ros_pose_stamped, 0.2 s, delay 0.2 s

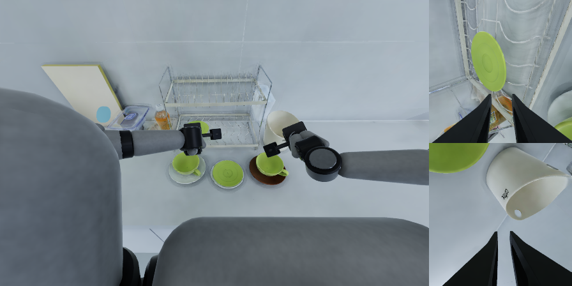R 465 -236 165, 65 -35 -67, 76 36 54, 15. L 553 153 103, 74 9 -66, -66 -10 -75, 26. Base. Camera 63 61 564, 70 1 -72, 0 -100 0
right_pose: {position: {x: 0.4647, y: -0.2355, z: 0.1650}, orientation: {x: 0.561, y: 0.722, z: 0.066, w: 0.400}}
right_gripper: {position: 0.0148}
left_pose: {position: {x: 0.5531, y: 0.1534, z: 0.1028}, orientation: {x: -0.689, y: 0.598, z: -0.275, w: 0.305}}
left_gripper: {position: 0.0256}
base: {forward: 0.0000, left: 0.0000, turn_left: 0.000}

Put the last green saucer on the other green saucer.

right_pose: {position: {x: 0.4657, y: -0.2449, z: 0.1671}, orientation: {x: 0.561, y: 0.719, z: 0.059, w: 0.405}}
right_gripper: {position: 0.0160}
left_pose: {position: {x: 0.5596, y: 0.1538, z: 0.1000}, orientation: {x: -0.683, y: 0.595, z: -0.278, w: 0.320}}
left_gripper: {position: 0.0259}
